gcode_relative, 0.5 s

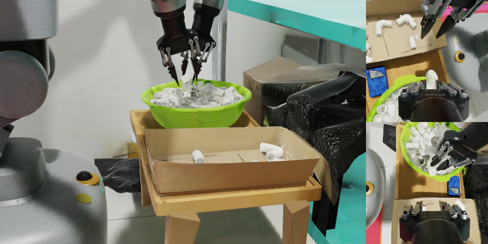R 381 -75 204, 25 27 -93, 97 -3 26, 42. L 404 31 175, -27 -11 -96, -93 27 24, 23. Camera 186 -1129 477, 16 93 -33, 98 -17 0

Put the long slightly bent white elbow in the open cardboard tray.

T1 G91 G1 X-0.4 Y52.4 Z19.4 A2.9 B-2.6 C-5.8 S43.4
T2 G91 G1 X0.0 Y0.0 Z0.0 A0.0 B0.0 C0.0 S4.8
